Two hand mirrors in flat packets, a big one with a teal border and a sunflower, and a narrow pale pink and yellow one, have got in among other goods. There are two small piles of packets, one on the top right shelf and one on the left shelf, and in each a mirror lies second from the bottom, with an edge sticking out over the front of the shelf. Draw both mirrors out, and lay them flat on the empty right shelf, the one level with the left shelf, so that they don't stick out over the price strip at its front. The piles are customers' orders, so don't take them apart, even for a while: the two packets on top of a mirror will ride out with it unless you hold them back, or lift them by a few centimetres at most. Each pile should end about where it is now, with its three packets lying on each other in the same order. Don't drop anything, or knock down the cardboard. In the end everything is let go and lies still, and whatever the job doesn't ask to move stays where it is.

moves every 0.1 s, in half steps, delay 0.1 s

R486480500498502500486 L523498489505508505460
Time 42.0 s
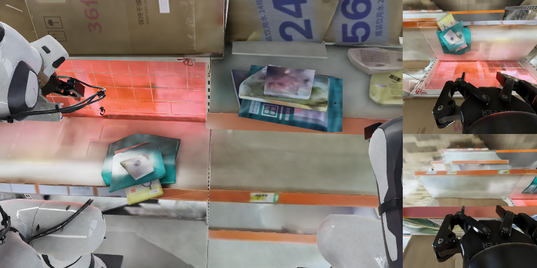C551 R608679389504588548400502505088e574666252 L408684428504590544400502505088e407638278

R470462498494502501486 L544494479509514511460
R453442495492502501489 L578490461514522518460
R449438496490504503500 L591490453517528522468
R449438498490504503500 L603488450519532524478
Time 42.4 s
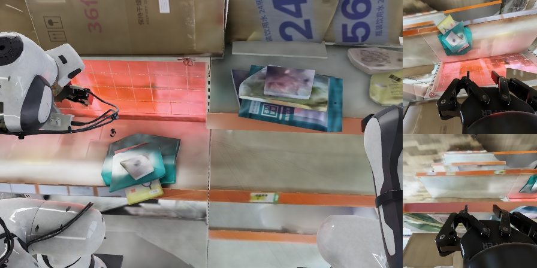C551 R600669389505589545400501508074e574661253 L422682422500586551403488521056e402648273

R447438498490504501500 L601490450519532522487
R444444503490504501500 L599490450519530524500
R436452503488504501500 L599490450519530524500
R431464512486506504500 L597490452519526526500
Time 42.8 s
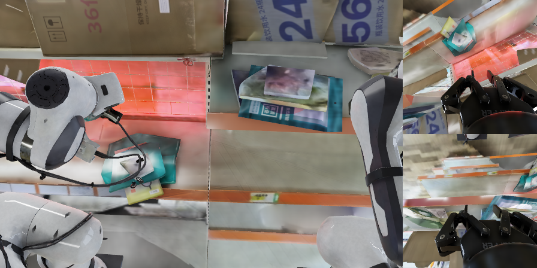C551 R589658389505592538401501510074e574651258 L443679412499577563415466540043e391661268

R428472519486506504500 L593490453519526526500
R426486525486506502500 L590490457522522530500e452500520
R427494527488506501500 L586488458523522527500e462490521
R425500529488506503500 L586490460526520529500
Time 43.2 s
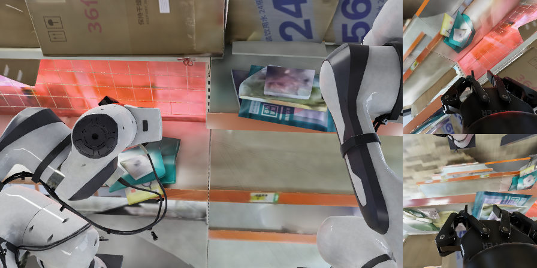C551 R572654394505596528401500515074e572639267 L463677402497564577435440548043e383664270

R427502531486506504500 L582490462526518529500
R427504531486506502500 L581490466528516531500
R427504531486508502500 L583488468528518529500
R435502526488506501500 L587490472527522525500e521470504
